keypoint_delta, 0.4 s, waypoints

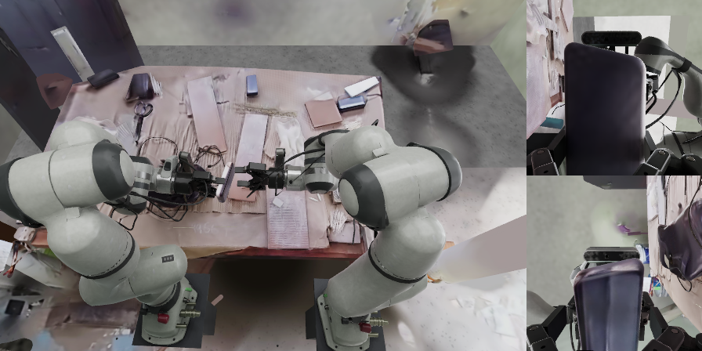R -87 868 507, -100 1 4, 1 100 -1, 88. L -120 868 466, 100 1 -9, 1 -100 0, 79. Camera 1109, 1 86 51, 100 -1 0

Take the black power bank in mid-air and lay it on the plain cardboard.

R546499504492528476511517496 L442496503500575472487492490
